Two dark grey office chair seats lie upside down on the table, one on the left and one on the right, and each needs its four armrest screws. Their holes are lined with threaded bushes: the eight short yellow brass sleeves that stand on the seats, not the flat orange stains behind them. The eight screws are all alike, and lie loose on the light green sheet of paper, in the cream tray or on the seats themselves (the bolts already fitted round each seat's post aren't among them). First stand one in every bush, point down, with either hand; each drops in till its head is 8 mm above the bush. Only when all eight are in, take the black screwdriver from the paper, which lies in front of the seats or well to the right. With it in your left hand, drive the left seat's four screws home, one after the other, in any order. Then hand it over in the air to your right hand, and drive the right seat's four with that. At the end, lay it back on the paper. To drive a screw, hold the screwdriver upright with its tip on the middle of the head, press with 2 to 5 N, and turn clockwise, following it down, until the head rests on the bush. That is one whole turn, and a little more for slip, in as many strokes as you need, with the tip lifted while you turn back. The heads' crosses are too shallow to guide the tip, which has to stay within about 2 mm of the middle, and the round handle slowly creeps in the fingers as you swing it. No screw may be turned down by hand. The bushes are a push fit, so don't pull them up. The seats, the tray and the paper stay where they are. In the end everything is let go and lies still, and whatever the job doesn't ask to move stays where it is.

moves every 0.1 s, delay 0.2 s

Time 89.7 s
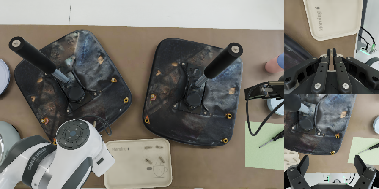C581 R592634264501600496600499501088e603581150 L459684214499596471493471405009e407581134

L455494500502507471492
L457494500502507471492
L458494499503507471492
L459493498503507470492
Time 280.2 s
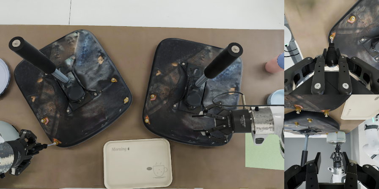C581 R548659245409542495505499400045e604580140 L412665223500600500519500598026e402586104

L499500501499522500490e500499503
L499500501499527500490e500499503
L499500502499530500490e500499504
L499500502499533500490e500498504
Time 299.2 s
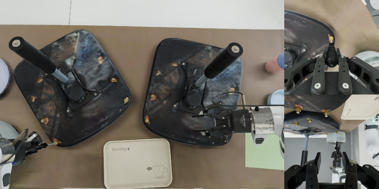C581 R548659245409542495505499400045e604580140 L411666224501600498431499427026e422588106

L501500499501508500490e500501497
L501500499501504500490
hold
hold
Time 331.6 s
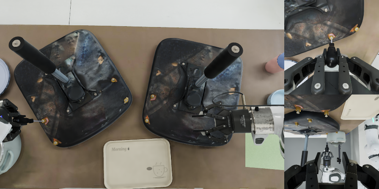C581 R548659244409542495505499400045e604580140 L396666247500600500520500402026e405581129

L500501501499533500490e499500503
L500501501499535500490e499500503
L500501501499536500490e499500502
L500500501499537500490e499500502
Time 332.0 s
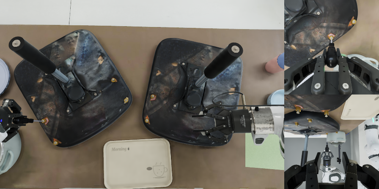C581 R548659244409542495505499400045e604580140 L396666247500600500489500401026e405581129

L500500501499537500490e499500502
L500500501499536500490e500500502
L500500501499535500490e500500502
L500500500500532500490e500500502
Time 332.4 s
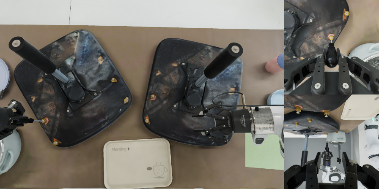C581 R548659244409542495505499400045e604580140 L396666247500600499452500412026e405581129

L500500500500528500490e499500502
L500500500500524500490e499500502
L500500500499519500490e499500502
L500500500499513500490e499500502
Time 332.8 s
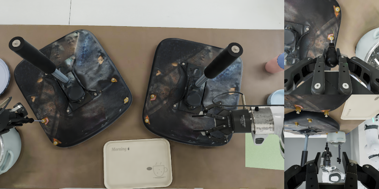C581 R548659244409542495505499400045e604580140 L396666247500600499426500433026e406581129

L500500500499507500490e499500501
hold
hold
hold
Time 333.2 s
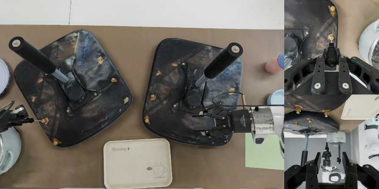C581 R548659244409542495505499400045e604580140 L396666247500600499417500444026e406581129

hold
L500490500
L500481500
L500481500
L500481501
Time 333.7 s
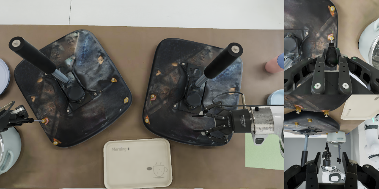C581 R548659244409542495505499400045e604580140 L396666247500600499417500444026e406581129

L499484503
L499486504
L499487504501478500490
L499487504501457501490
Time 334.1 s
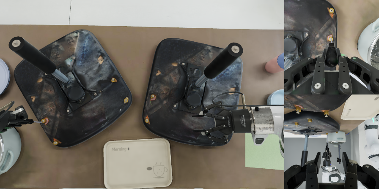C581 R548659244409542495505499400045e604580140 L397665247500600498417499444026e406581129

L499487504501439501490
L499487504501432501490
L499487504501429501490
L498487504501428502490
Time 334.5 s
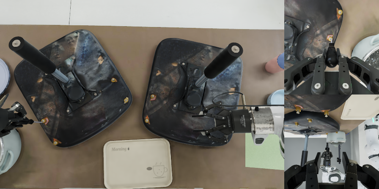C581 R548659244409542495505499400045e604580140 L397665246501600498445498416026e406581129

L498486504501427502490
L498486504501427502490
L499485504502427502490
L498485504502427502490
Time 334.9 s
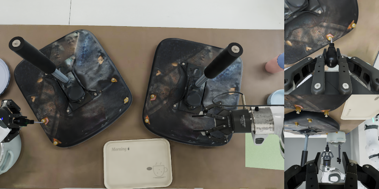C581 R548659244409542495505499400045e604580140 L397666246501600497516497401026e409581130

L498485504502448502490
L498486504503470502490
L498486503503486501490
L498488503503492501490
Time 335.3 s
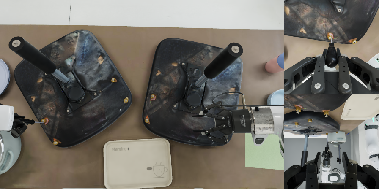C581 R548659244409542495505499400045e604580140 L397667246501600497571497430026e411581131

L498488503503495501490
L499489503503496502490
L499490503503496502490
L499490503504496502490
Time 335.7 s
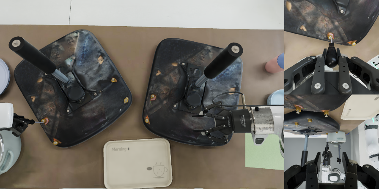C581 R548659244409542495505499400045e604580140 L397667246501600497575497434026e411581131

L499491503504496502490
L498491503504497502490
L498491503503497502490
L498491503503497502490
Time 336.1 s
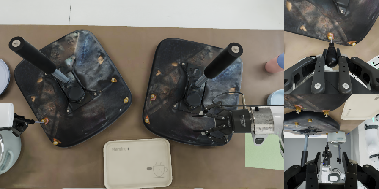C581 R548659244409542495505499400045e604580140 L397667246501600497576497435026e411581131

L498492503503497502490
L498492502503497501490
L498493501503498501490
L498493500
L499495500
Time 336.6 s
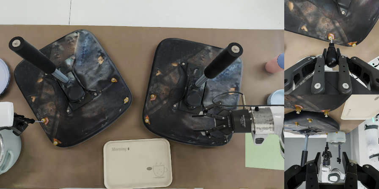C581 R548659244409542495505499400045e604580140 L397667247501600498577498436026e411581131

L499496500
L499498500
hold
L500501497
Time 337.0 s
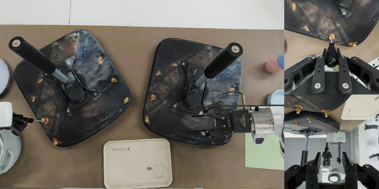C581 R548659244409542495505499400045e604580140 L396666248500600500578499437026e411581130

L501502496
L501502495
L501502496
L501501497
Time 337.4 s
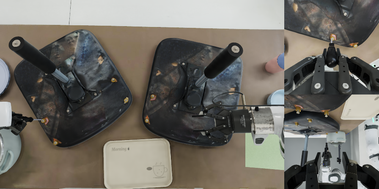C581 R548659244409542495505499400045e604580140 L396665248500600500578500437026e412581130

L501501498
hold
hold
hold
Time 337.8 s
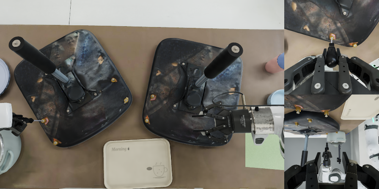C581 R548659244409542495505499400045e604580140 L396666247500600500578500437026e412581129

L500502500
hold
L500502500
L500502500
L500503500
L500502500
L500502500
L500502500
L500502500
L500502500
L500502500
L500502500
L500502500
L500502500
L500502500
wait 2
L501502500499502500490e499500501
L501502500499507500490e499500501
L501502500499513500490e500500501
L501502500500520500490e500500501
L500502500500526500490e500500501
L500502499500531500490e500500501
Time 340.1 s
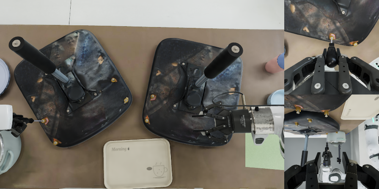C581 R548659244409542495505499400045e604580140 L396666247500600500573500431026e412581129

L500502499500534500490e500500500
L500501499500536500490e500500500
L500501499500535500490e500500500
L500501499500533500490e500500500
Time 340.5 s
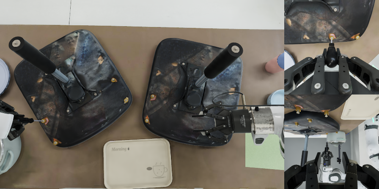C581 R548659244409542495505499400045e604580140 L396666247500600500547500412026e412581129

L500501499500529500490e500500500
L500501499500524500490e500500500
L500501499500517500490e500500500
L500501499500510500490e500500500
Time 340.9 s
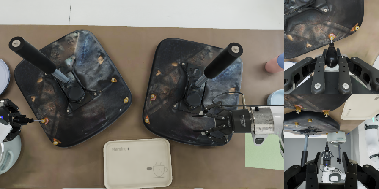C581 R548659244409542495505499400045e604580140 L396666247500600500516500401026e412581129

L500501499500505500490
hold
hold
hold
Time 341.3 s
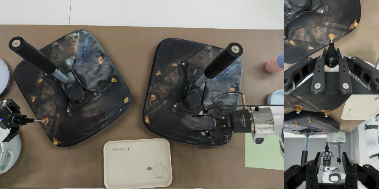C581 R548659245409542495505499400045e604580140 L396666247500600500505500400026e412581129

L500501499500502500490e500500500
L500501499500507500490e500500500
L500501499500513500490e500500500
L500501499500520500490e500500500
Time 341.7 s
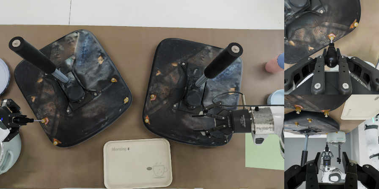C581 R548659245409542495505499400045e604580140 L396666247500600500504500400026e412581129

L500500499500526500490e500500499
L500500499500531500490e500500499
L500500499500534500490e500500499
L500500499500536500490e500500499
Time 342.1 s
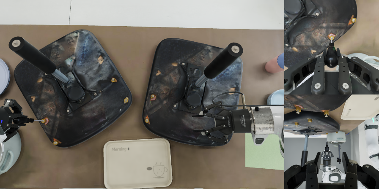C581 R548659245409542495505499400045e604580140 L396666247500600500483500401026e412581129

L500500499500535500490e500500499
L500500499500533500490e500500499
L500500498500529500490e500500499
L500500498500524500490e500500499
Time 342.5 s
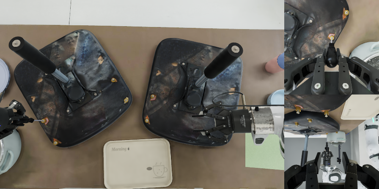C581 R548659245409542495505499400045e604580140 L396666248500600500449501414026e412581129

L500500498500517500490e500500499
L500500498500510500490e500500499
L500500498500505500490
hold
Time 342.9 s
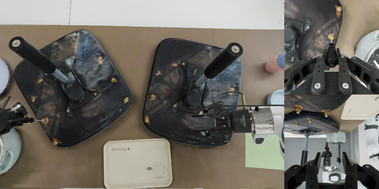C581 R548659245409542495505499400045e604580140 L396666248500600500430501428026e412581129

hold
hold
hold
hold
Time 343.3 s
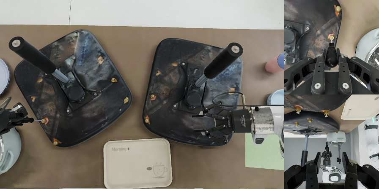C581 R548659245409542495505499400045e604580140 L396666248500600500428500430026e412581129

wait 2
L500491498
L500482499
L500481498
L500479499
L500479499
L500478500
L509473507500497500490
L519468513500495500490
L531468521500491500490
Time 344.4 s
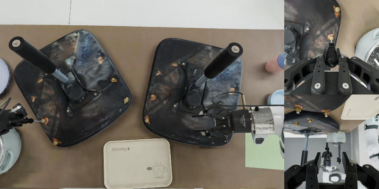C581 R548659245409542495505499400045e604580140 L396665247500600500428500430026e412581129

L539470527499488500490
L543475531499486500490
L544480534498486499490
L543484537498486498490
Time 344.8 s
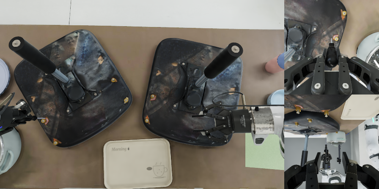C581 R548659245409542495505499400045e604580140 L404660250499600502433501425026e413581130

L541485537498486498490
L540486538498486499490
L540486538498486500490
L539486537498486501490
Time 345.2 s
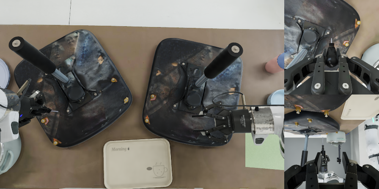C581 R548659245409542495505499400045e604580140 L418658257501600502444502417026e412581136

L538487538498486501490
L538487538498486501490
L537488539498486502490
L537489539498485502490
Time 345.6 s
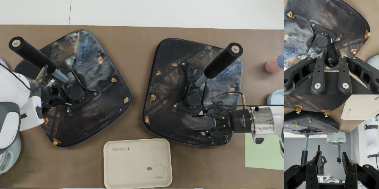C581 R548659245409542495505499400045e604580140 L431657264501600502455502411026e410582145

L538490540498485501490
L537491541499485501490
L537492541499485501490
L537494542499485501490
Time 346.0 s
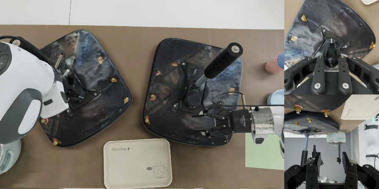C581 R548659245409542495505499400045e604580140 L443657271501600501467501406026e407584156

L537495541499485501490
L536497542499485501490
L534499541499485501490
L529500539499486501490
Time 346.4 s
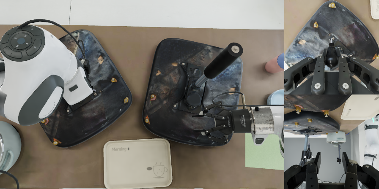C581 R548659245409542495505499400045e604580140 L456657279501600501478501402026e406588169

L522500535499487502490
L514501532500489502490
L509501528500490503490
L505501525500491503490
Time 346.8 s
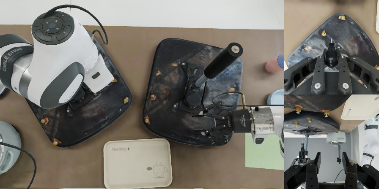C581 R548659245409542495505499400045e604580140 L467659285502600499488500401026e408595180

L502500522500491503490
L499499521501492503490
L497501519501493504490
L495503517501494504490
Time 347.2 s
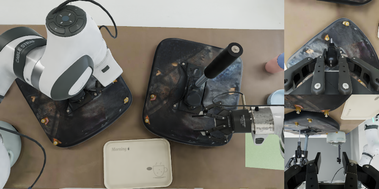C581 R548659245409542495505499400045e604580140 L472661288503600499492499400026e411599185

L493502516501494504490
L492500515501473504490
L491498515501452504490
L492497515501437504490
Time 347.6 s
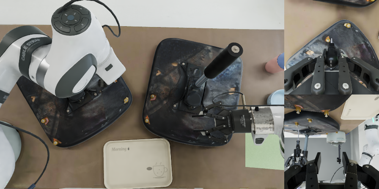C581 R548659245409542495505499400045e604580140 L473662289503600498496498400026e412600187

L494495513501430503490
L496494511501428502490
L496493510501427502490
L495492510501426502490
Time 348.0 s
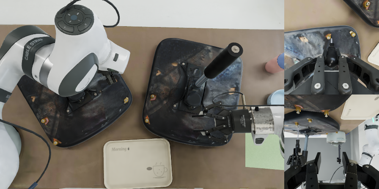C581 R548659245409542495505499400045e604580140 L472664290501600499552498415026e413601187

L495491509502426502490
L494490508502426502490
L494490507502426502490
L494490506502426502490
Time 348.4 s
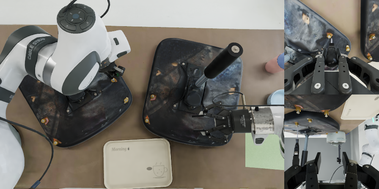C581 R548659245409542495505499400045e604580140 L473665291501600498596499472026e416601187

L494490506502426502490
L494491506501426502490
L495492505501426502490
L495492505501426502490
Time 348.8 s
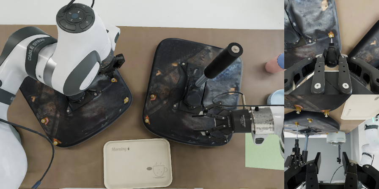C581 R548659245409542495505499400045e604580140 L473664291501600498590500544026e418601186

L495492505502427502490
L496492505502427502490
L496492505502427502490
L496492504501427502490
